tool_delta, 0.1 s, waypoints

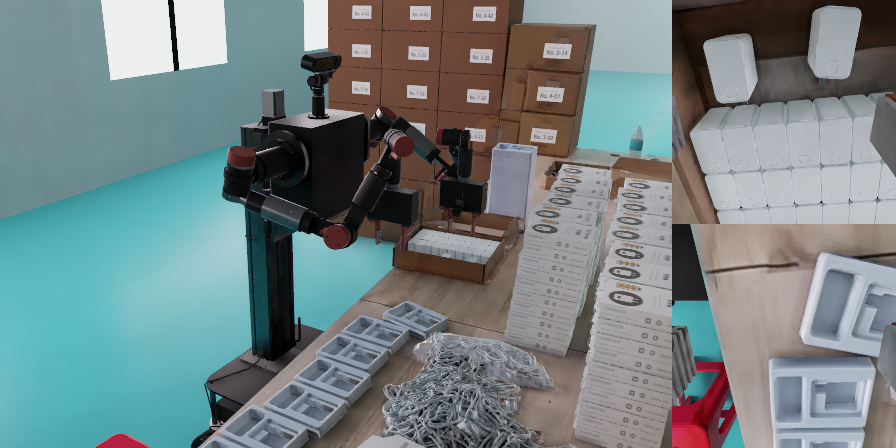R 152 652 1635, 0 100 1, 84 0 -54, 70. L 400 706 1891, 1 100 0, -83 1 55, 70. Base. Camera 859, 0 34 94, 100 0 0

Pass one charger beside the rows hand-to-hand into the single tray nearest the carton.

R501500501500500500500 L518539558499500507500 B499500500
